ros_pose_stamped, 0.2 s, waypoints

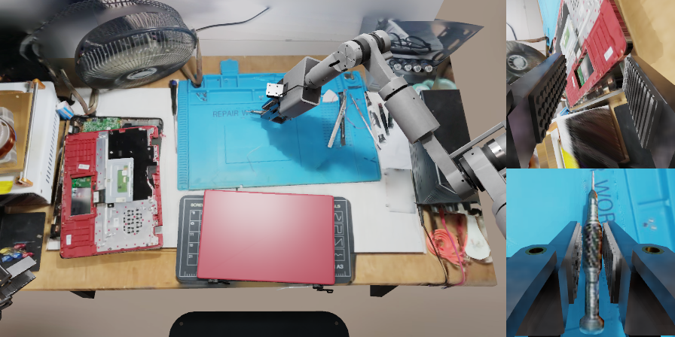R 599 -20 49, 14 42 -90, 99 -13 9, 14. L 223 462 91, 67 -57 -48, -37 30 -88, 38. Camera 15 18 1130, 38 0 -93, 0 -100 0
right_pose: {position: {x: 0.5985, y: -0.0201, z: 0.0494}, orientation: {x: -0.727, y: -0.649, z: -0.196, w: 0.111}}
right_gripper: {position: 0.0139}
left_pose: {position: {x: 0.2234, y: 0.4618, z: 0.0914}, orientation: {x: -0.364, y: 0.778, z: -0.465, w: 0.214}}
left_gripper: {position: 0.0381}

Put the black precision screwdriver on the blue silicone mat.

right_pose: {position: {x: 0.5601, y: 0.0095, z: 0.0325}, orientation: {x: -0.733, y: -0.642, z: -0.176, w: 0.142}}
right_gripper: {position: 0.0089}
left_pose: {position: {x: 0.2222, y: 0.4649, z: 0.0891}, orientation: {x: -0.368, y: 0.777, z: -0.464, w: 0.214}}
left_gripper: {position: 0.0398}
